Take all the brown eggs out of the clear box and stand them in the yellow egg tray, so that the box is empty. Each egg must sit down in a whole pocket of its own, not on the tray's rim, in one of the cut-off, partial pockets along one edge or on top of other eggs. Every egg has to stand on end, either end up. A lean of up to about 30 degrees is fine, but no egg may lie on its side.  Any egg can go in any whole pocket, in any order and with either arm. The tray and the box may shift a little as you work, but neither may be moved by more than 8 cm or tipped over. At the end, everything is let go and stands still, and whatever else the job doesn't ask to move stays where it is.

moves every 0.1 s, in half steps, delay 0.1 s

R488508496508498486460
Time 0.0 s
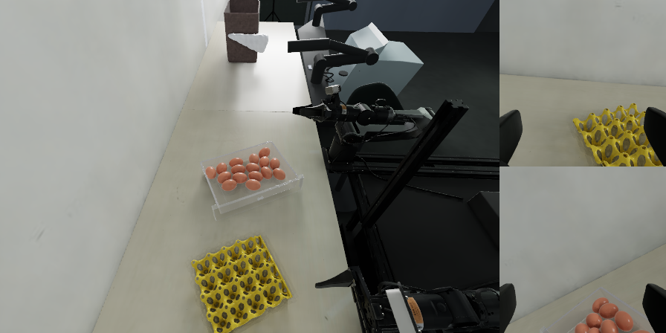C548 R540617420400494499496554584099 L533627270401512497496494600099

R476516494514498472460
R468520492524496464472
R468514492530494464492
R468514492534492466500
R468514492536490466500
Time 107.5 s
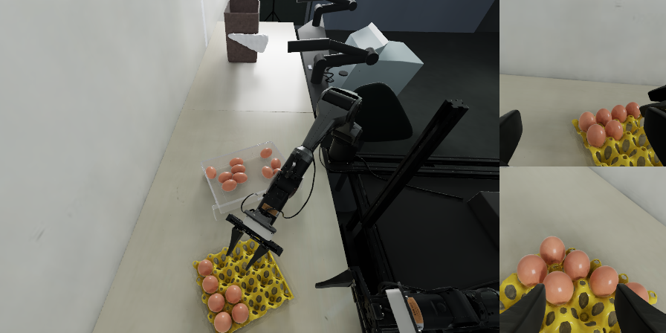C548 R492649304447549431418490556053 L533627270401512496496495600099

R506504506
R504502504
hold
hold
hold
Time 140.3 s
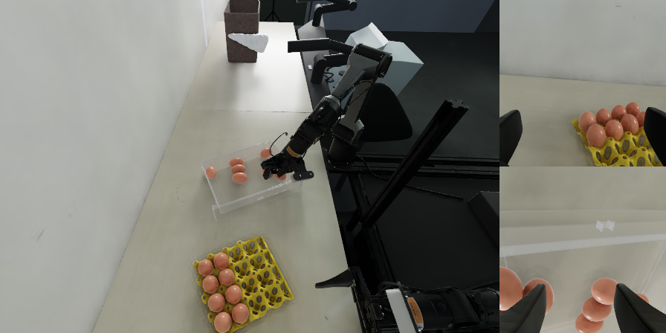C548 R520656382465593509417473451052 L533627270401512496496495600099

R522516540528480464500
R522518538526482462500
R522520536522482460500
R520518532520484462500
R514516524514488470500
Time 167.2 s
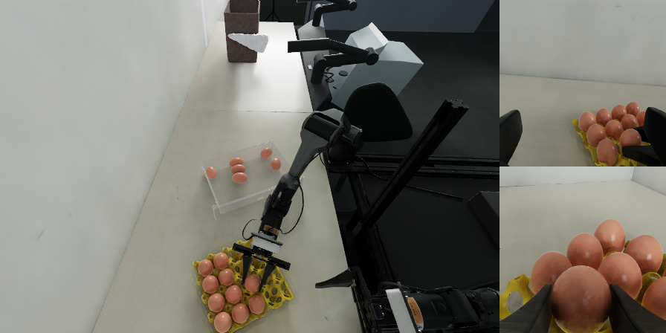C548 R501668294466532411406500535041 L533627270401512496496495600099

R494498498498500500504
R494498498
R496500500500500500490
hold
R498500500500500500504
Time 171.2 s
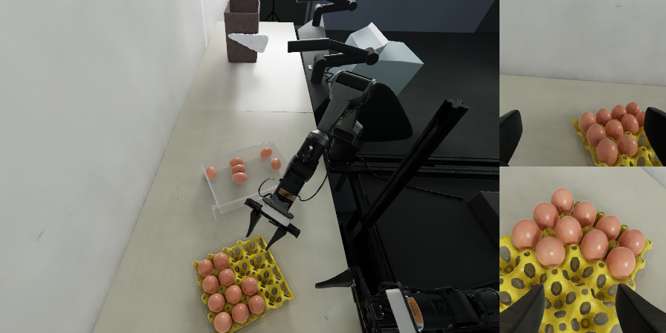C548 R506651322450566444418486556054 L533627270401512496496495600099

R500508564516508498500
R500508564516506498500
R503508572518508496500
R505510588520510496500
R502508564514508496500
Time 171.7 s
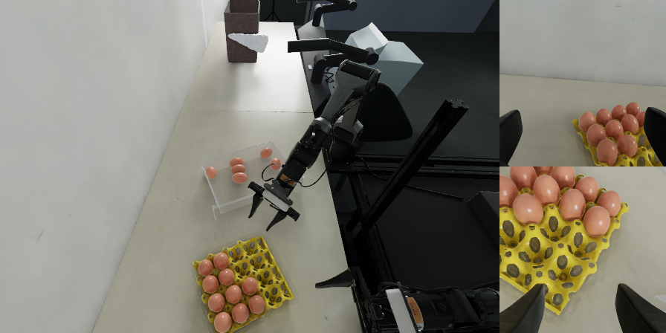C548 R507652337449573455421480558054 L533627270401512496496495600099

R502508566516508496500
R503508572518508496500
R507510588522510494500
R504510564516508496500
R504510566516508494500
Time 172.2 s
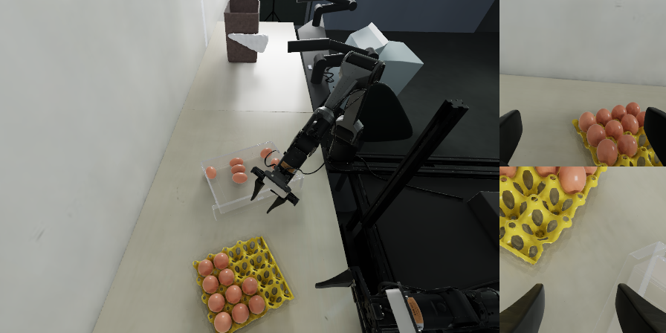C548 R508653351448579467424475560054 L533627270401512496496495600099

R505510574518510494500
R507510588522512492500
R506510564516510494500
R506510566518508494500
R507510574520510492500
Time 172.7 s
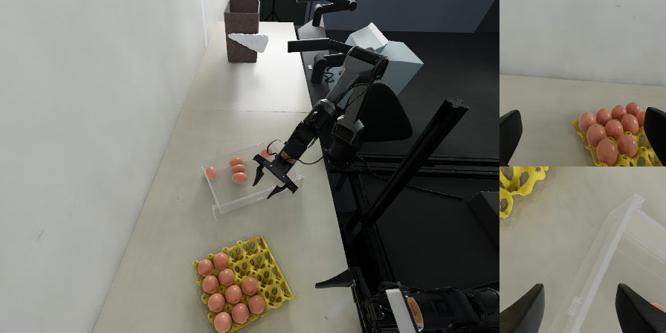C548 R510654365450584480427472562054 L533627270401512496496495600099

R507510590524510490500
R505510568518508492500
R507510568520508490500
R509512574520512486500
R511512586524514484500
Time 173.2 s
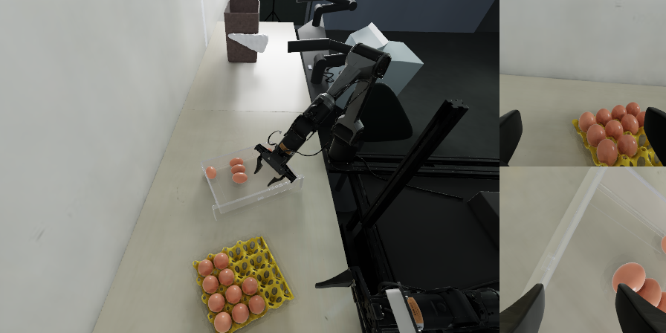C548 R511655380454589496430467563054 L533627270401512496496495600099

R515514592526514480500
R515514592526516478500
R513512580522514480500
R511512578520514476500
R509512580522516474500
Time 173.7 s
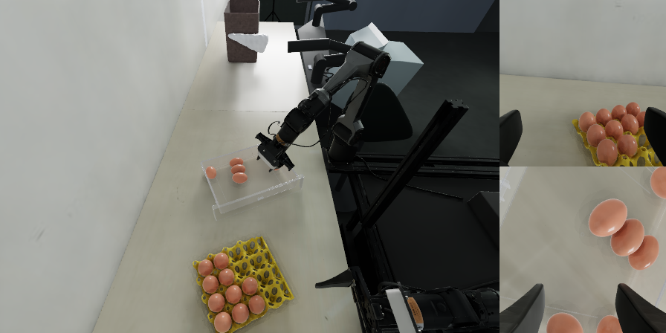C548 R514656398466593515432465564054 L533627270401512496496495600099

R508512560518512478500
R510518562518514472500
R510520566520514468500
R508516552514510474500
R512516548514510472500
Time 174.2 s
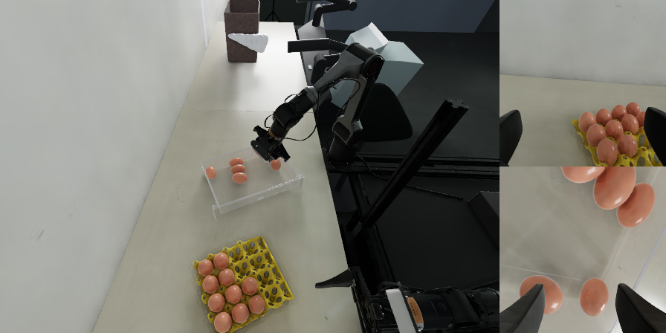C548 R516658411483594529432468566054 L533627270401512496496495600099

R510516544512512472500
R508518544512512470500
R510518538508510474500
R508518530506510478500
R508516524504508480500
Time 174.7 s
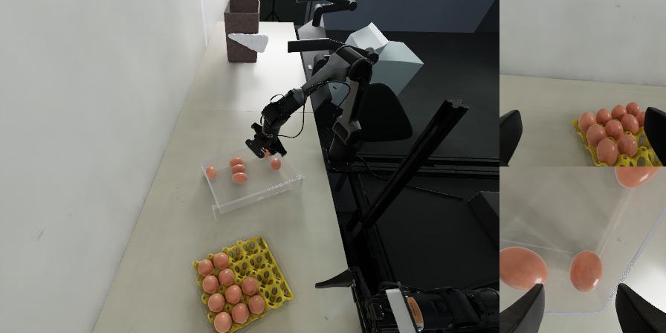C548 R517660419499593536433473569054 L533627270401512496496495600099

R506514520502508484500
R506512518502506484500
R504514516502506486500
R504514516502506486500
R504512514502504488500
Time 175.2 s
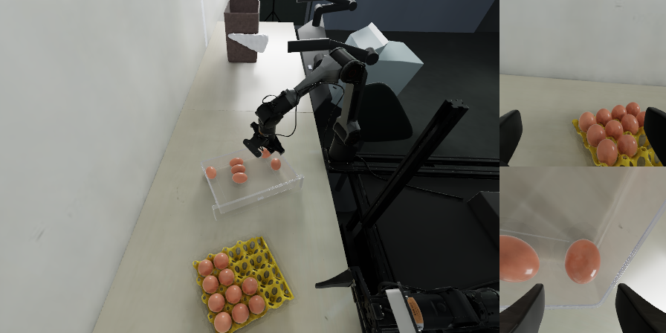C548 R517661422507592538434476571055 L533627270401512496496495600099

R504510508500504490500
R504508504500502492500
R504508502500502494500
R502508500500502494500
R502508500500502494500
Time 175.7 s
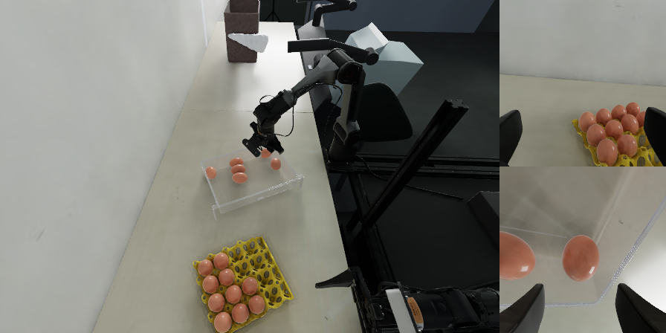C548 R518662423509592538434477571055 L533627270401512496496495600099

R502508500500502494500
R502506500
hold
hold
hold
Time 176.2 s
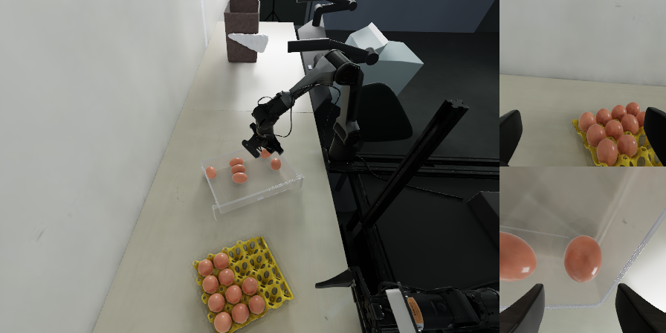C548 R518663423512592538434478572055 L533627270401512496496495600099

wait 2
R500514506496508510495
R500526514490514520495
R498538514488520526500
R494536510488520530500
R492532506490518522500
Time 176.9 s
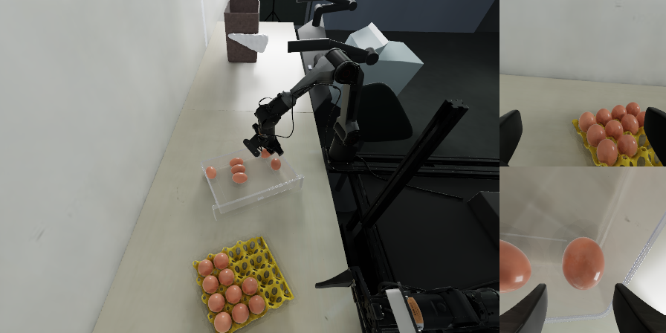C548 R519668425507594533442477578050 L533627270401512496496495600099

R494528506494514514500
R496524506496508506500
R500526504498504498500
R504528504500502494500
R504526502
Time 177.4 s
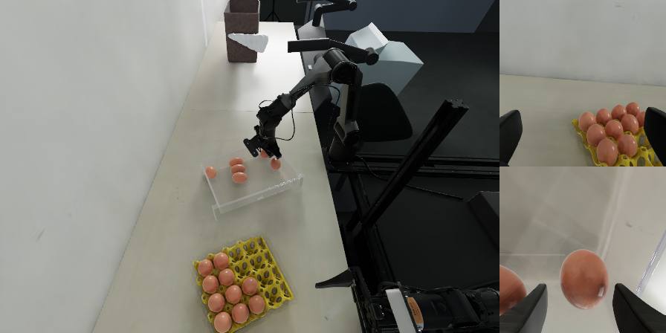C548 R519673427508595531447477582050 L533627270401512496496495600099

R500522500500500498500
R498520498500500498500
R498518498
R498516498500500498500
R494510498500500502484
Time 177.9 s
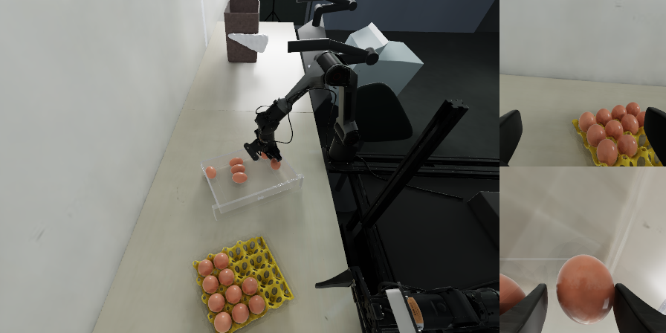C548 R520677427512594531446479582050 L533627270401512496496495600099

R492506498500500502484
R492504496500500504492
R492502496500500504493
R492482492498498512493
R488462486496496522490
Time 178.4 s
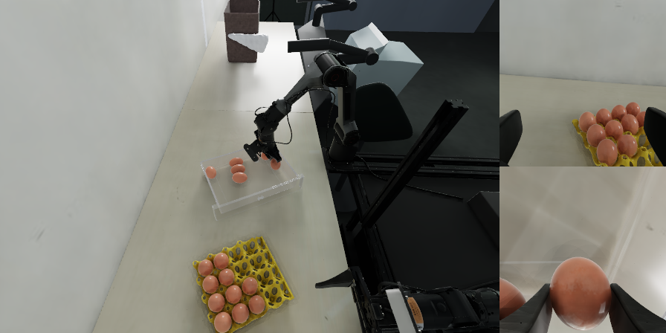C548 R520676427510595531447479582042 L533627270401512496496495600099

R486444482494494536490
R486436480492492544490
R488436480490492548490
R486438480488490550490
R486440478486490550490
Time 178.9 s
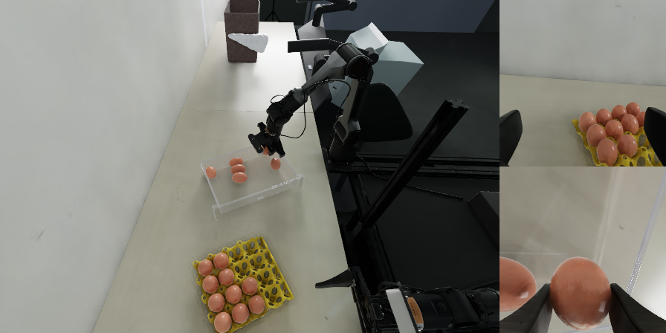C548 R518664423483595525451470582042 L533627270401512496496495600099

R486440478486490550490
R488458484490494536490
R492476490496496522490
R494490494498496510490
R496492494498498506490
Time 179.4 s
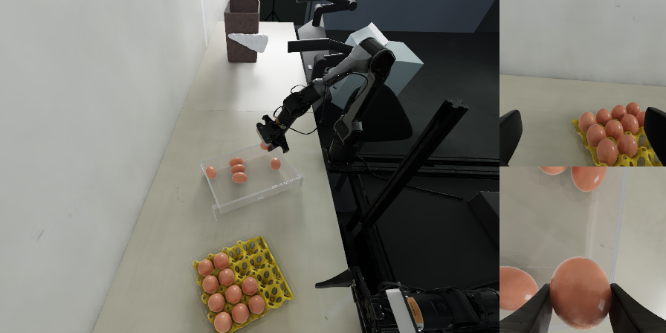C548 R517659422467592520454466582042 L533627270401512496496495600099

R496492494498496506490
R496494494498496506490
R498496496
hold
hold
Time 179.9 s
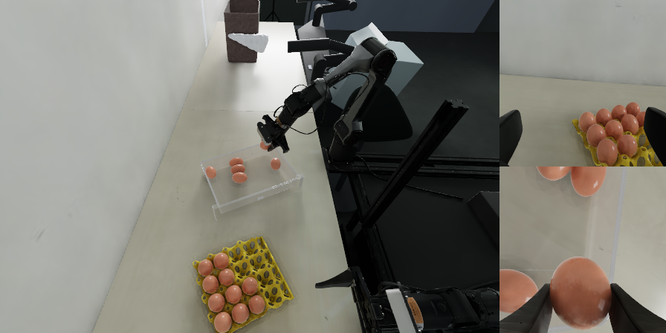C548 R517658421464591519455466582042 L533627270401512496496495600099

hold
hold
hold
R494498470498490504490
R488494440496480510490
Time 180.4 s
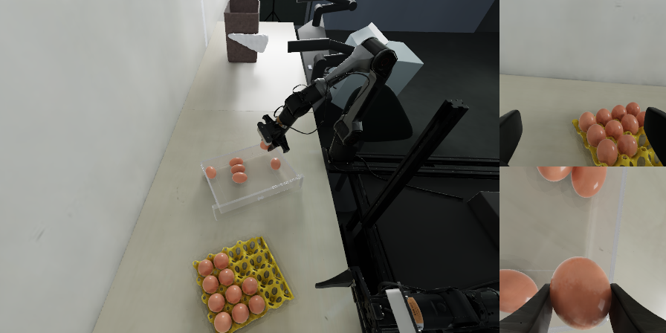C548 R517658420463591518453465581042 L533627270401512496496495600099

R488494442496482510490
R486494438492482510490
R485494430490480512490
R483494422490478512490
R483494416486478512490
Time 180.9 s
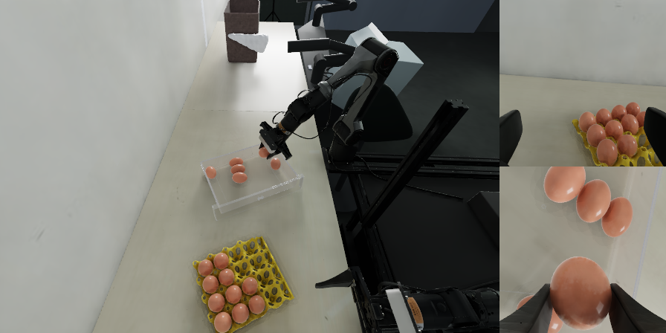C548 R513657404453588505441465573042 L533627270401512496496495600099

R483496416486478512490
R481498412486478512490
R484500436490486508490
R482498436488488508490
R479496428486486508490
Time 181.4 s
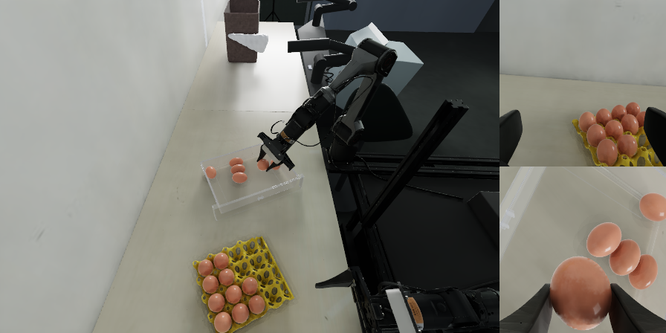C548 R511656389448585491434467567042 L533627270401512496496495600099

R475496414484482510490
R480496434488488508490
R481496432486488506490
R481496426484488506490
R477496412480484508490
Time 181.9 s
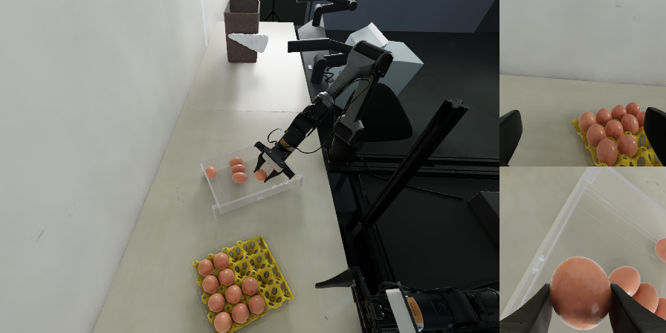C548 R508656376445581478429468563042 L533627270401512496496495600099

R483496432484488506490
R483496432484488506490
R481498424482488506490
R477498410478486508490
R483496432482490506490
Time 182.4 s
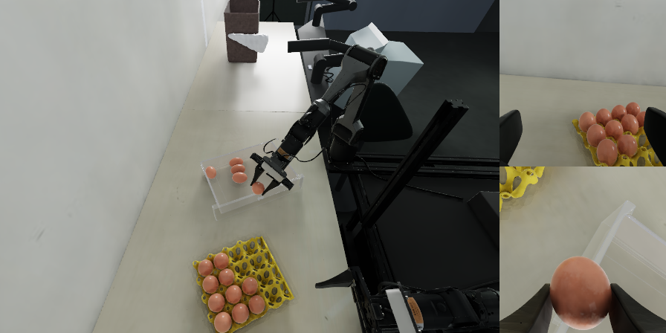C548 R505656360444574462424472558042 L533627270401512496496495600099

R483494432482490506490
R481496424478490506490
R477496410474488506490
R483496430480490504490
R485496430480490504490
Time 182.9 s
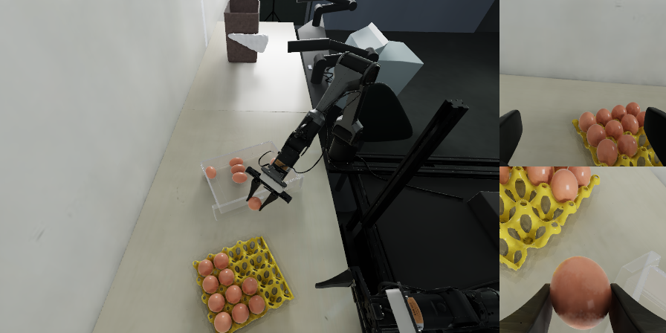C548 R503655347445567450421476556042 L533627270401512496496495600099

R483498422476490506490
R481498412472488506490
R481500406468488506490
R479500404466488506490
R481500414468488504490
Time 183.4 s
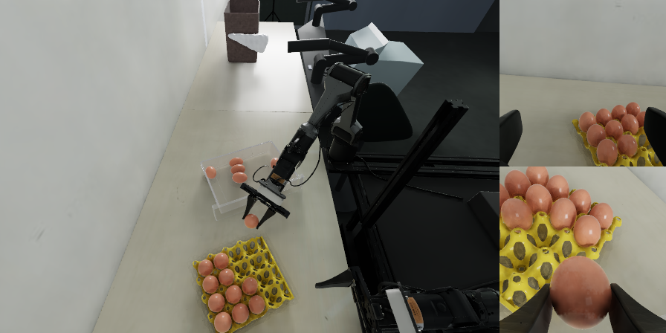C548 R500656331448555435416482552042 L533627270401512496496495600099

R481504414464488502490
R483508412462488502490
R487508428468490502490
R490514436472490500490
R488516444474490498490
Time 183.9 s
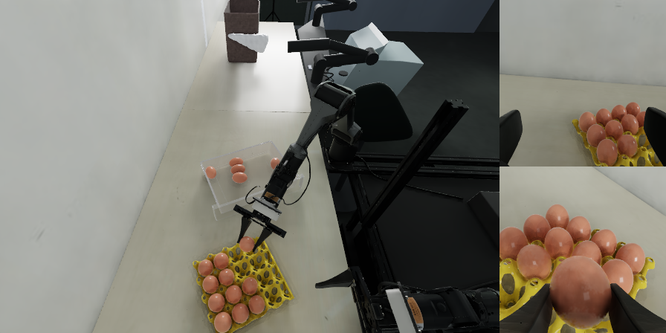C548 R497659315453539421413491548042 L533627270401512496496495600099

R488518448474490498490
R492514460478492498490
R494514470484494498490
R496514476490496498490
R496514480494498498490
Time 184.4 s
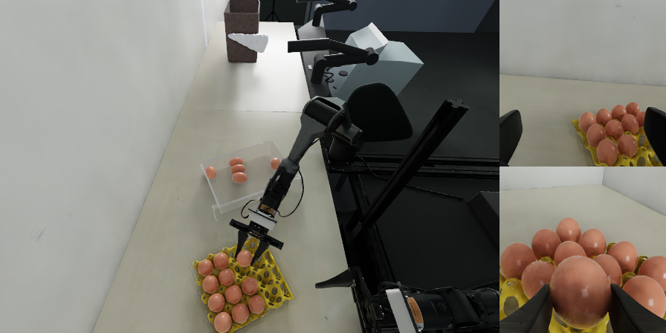C548 R496664308457529415411498545042 L533627270401512496496495600099

R496514484494498500490
R496512484494498500490
R496512488
R496514490498498498490
R496512490
